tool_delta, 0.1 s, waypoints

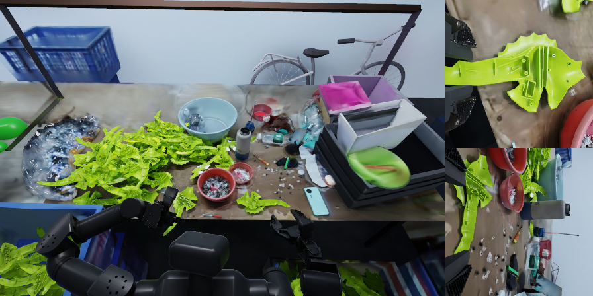R 283 966 499, -26 29 92, 96 -1 28, 82. L -212 1056 502, 14 92 38, 94 0 -34, 34. Camera 1074, 1 74 68, 100 -1 0

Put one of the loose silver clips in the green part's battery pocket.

R503503509503494496499 L496494477500500500484
